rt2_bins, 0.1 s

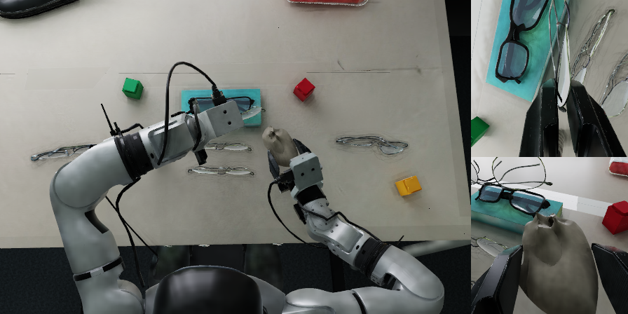R 292 -122 85, 85 41 -32, 44 -90 0, 54. L 323 28 107, 32 -22 -92, -89 -40 -21, 7. Camera 128 -21 861, 18 -1 -98, 3 -100 1

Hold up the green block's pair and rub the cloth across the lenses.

0 128 138 134 128 126 129 144 128 128 128 128 128 128 255
